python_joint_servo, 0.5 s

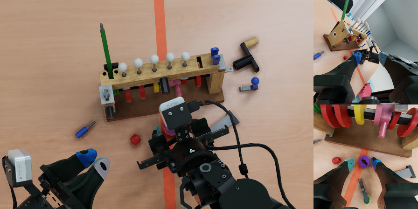R joints 5 8 -47 65 22 -20 -13, 272 -14 19, 66 24 -71, 33 -94 -1, 39. L joints 8 -53 58 79 -63 -42 -41, 193 109 151, 66 -75 -5, -46 -46 76, 43. Camera 40 25 918, 30 -2 -95, -6 -100 0
right.servo_j([0.082, 0.147, -0.824, 1.136, 0.384, -0.346, -0.230])
right.gripper.move(0.039)
left.servo_j([0.134, -0.933, 1.008, 1.380, -1.098, -0.725, -0.709])
left.gripper.move(0.043)

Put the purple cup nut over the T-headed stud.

right.servo_j([0.085, 0.145, -0.823, 1.133, 0.385, -0.344, -0.230])
right.gripper.move(0.000)
left.gripper.move(0.042)
